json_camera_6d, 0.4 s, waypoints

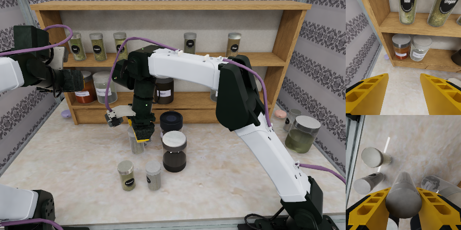R -109 62 620, -20 87 45, -44 -49 75, 42. L -334 -100 630, -10 -3 99, 99 -6 10, 60. Camera 530, 0 -82 -57
{"right": {"position": [-0.109, 0.062, 0.620], "rotation": [-0.875, 0.043, -0.481, -0.438, -0.493, 0.752], "gripper": 0.042}, "left": {"position": [-0.334, -0.100, 0.630], "rotation": [-0.061, -0.997, -0.041, 0.993, -0.064, 0.099], "gripper": 0.060}}

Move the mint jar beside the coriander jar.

{"right": {"position": [-0.109, 0.057, 0.616], "rotation": [-0.878, 0.037, -0.477, -0.430, -0.498, 0.753], "gripper": 0.000}, "left": {"position": [-0.334, -0.100, 0.630], "rotation": [-0.061, -0.997, -0.041, 0.993, -0.064, 0.099], "gripper": 0.061}}
